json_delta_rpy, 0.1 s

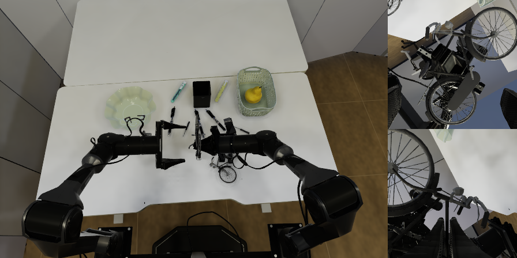R 290 4 203, 11 94 -33, -46 -24 -85, 3. L 278 57 247, 12 -96 -25, 84 -4 54, 100. Camera 3 14 960, 42 0 -91, -1 -100 -1

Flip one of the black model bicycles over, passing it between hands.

{"right": {"grip": 0.00}, "left": {"position": {"x": -0.3, "y": -3.9, "z": -1.0}, "rotation": {"roll": 0.2, "pitch": 0.0, "yaw": 0.1}}}
